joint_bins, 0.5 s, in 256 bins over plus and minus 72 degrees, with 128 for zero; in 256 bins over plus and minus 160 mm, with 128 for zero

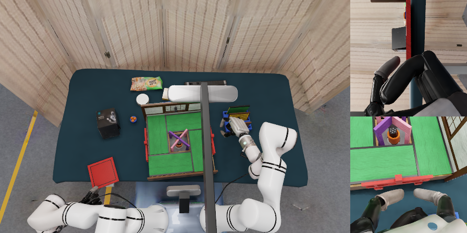R joints 79 -69 -37 -119 -32 84 24, 402 -212 173, 11 56 -82, 99 -6 8, 16, tips 14 96 114, 4 116 149, -8 77 94, -25 82 77, -43 75 77. L joints -11 -82 36 -50 109 61 -180, 154 431 4, 97 -23 -1, -1 0 -100, 29, tips 19 94 118, 44 119 142, 34 76 79, 51 74 70, 61 80 51. Camera 15 45 1238, 40 -2 -92, -3 -100 1

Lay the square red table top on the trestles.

128 128 128 128 128 128 128 55 128 128 128 128 128 128 128 128 128 128 128 128 128 128 128 124 130 124 115 123 121 135 70 128 128 128 128 128 128 128 128 128 128 128 128 128 128 128
